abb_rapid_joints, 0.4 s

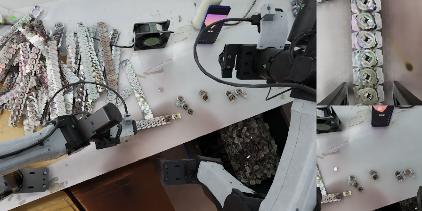R joints -12 76 98 -83 -6 -12, 275 -318 320, 50 0 -87, 3 -100 2, 98. L joints -61 93 40 -10 8 17, 145 -26 15, 10 -45 -89, -98 -18 -2, 47. Camera 73 -45 756, 20 -16 -97, -4 -99 16
T_ROB_R: MoveAbsJ [-12.0,75.8,97.8,-82.9,-5.8,-12.4], vmax, fine, tool0;
T_ROB_R: g_MoveTo 98.2;
T_ROB_L: MoveAbsJ [-60.7,93.3,39.8,-10.0,7.8,17.5], vmax, fine, tool0;
T_ROB_L: g_MoveTo 47.3;

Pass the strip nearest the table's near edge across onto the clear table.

T_ROB_L: MoveAbsJ [-60.7,93.5,39.6,-9.9,7.6,17.2], vmax, fine, tool0;
T_ROB_L: g_MoveTo 3.2;
